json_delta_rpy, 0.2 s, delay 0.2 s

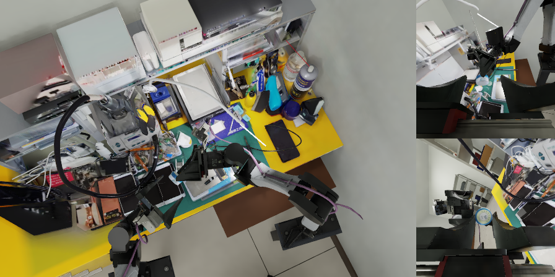R 267 87 239, 16 99 5, 44 -2 -90, 42. L 222 124 282, 39 -91 16, -84 -42 -35, 87. Camera 22 52 1463, 26 -7 -96, -27 -96 -1

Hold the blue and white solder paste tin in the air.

{"right": {"position": {"x": -1.0, "y": 0.0, "z": -6.0}, "rotation": {"roll": 0.0, "pitch": 0.4, "yaw": -0.1}, "grip": 0.00}, "left": {"position": {"x": 3.0, "y": -4.8, "z": -5.8}}}
